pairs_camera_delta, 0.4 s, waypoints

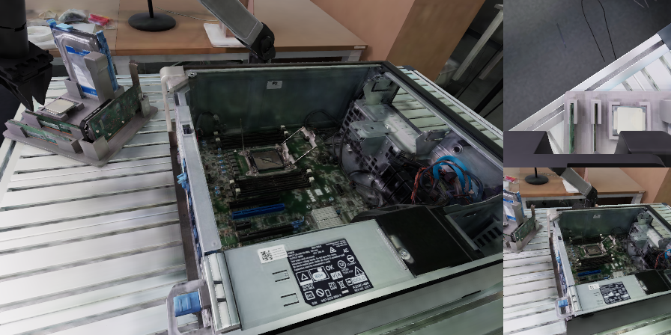R -393 -119 499, -50 53 69, 28 -65 70, 20. Camera 398, 11 -69 -71

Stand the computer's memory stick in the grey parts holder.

position x=-2 y=+21 z=-9 rotation rx=+2.1 ry=-1.6 rz=+2.5 grip=-1
